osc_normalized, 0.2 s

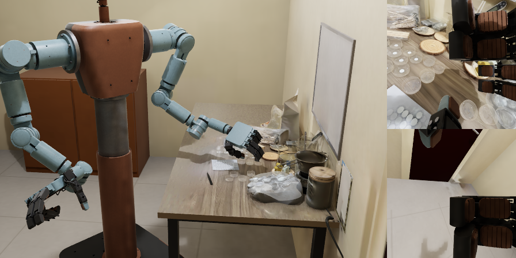R 465 -453 178, 67 23 -70, -22 97 11, 144, tips -79 -43 124, -125 -203 92, -101 -217 86, -14 -82 62, 5 -92 53. L 413 461 80, -10 54 -84, 92 37 13, 51, tips -73 73 108, -80 134 114, -57 145 113, -12 82 61, 8 91 52. Base. Head 49 46. Camera 1498 -896 840, -69 64 -34, 68 73 0

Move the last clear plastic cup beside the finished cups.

[0.000, 0.000, 0.000, 0.000, 0.000, 0.000, -0.99, 0.000, 0.000, 0.000, 0.000, 0.000, 0.000, 0.000, 0.000, 0.000, 0.000, 0.000, 0.000, 0.000, 0.000, 0.000, 0.042, -0.012, -0.059, -0.004, 0.000, 0.001, 0.26, 0.000, 0.000, 0.000, 0.000, 0.000, 0.000, 0.000, 0.000, 0.000, 0.000, 0.000, 0.000, 0.000, 0.000, 0.000, 0.000, 0.000, 0.000, 0.000, 0.000]
